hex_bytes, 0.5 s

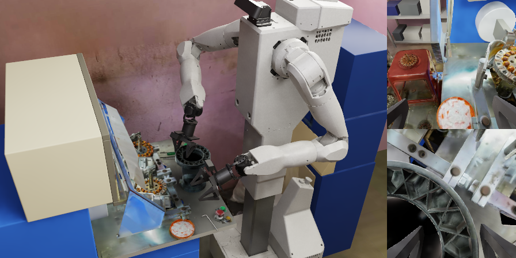R -53 1210 1575, -26 90 -34, -79 0 61, 61. L 15 1161 1265, -88 37 -32, -34 0 94, 90. Camera 1374, 0 56 83, 100 0 0

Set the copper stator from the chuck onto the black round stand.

97F9295997639DF8214FD80080080080080080001B
